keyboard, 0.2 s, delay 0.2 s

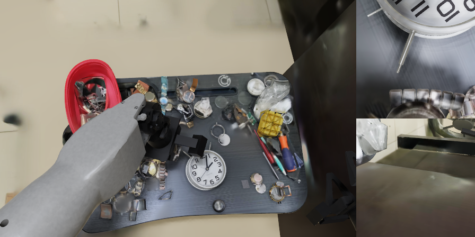R 400 584 83, -10 37 92, -5 -93 37, 89. L 54 729 147, 33 94 -10, -30 1 -96, 37. Camera 806, 10 95 29, 99 -10 0

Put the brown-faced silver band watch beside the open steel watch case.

L> d15 r10 s22 q7 x37
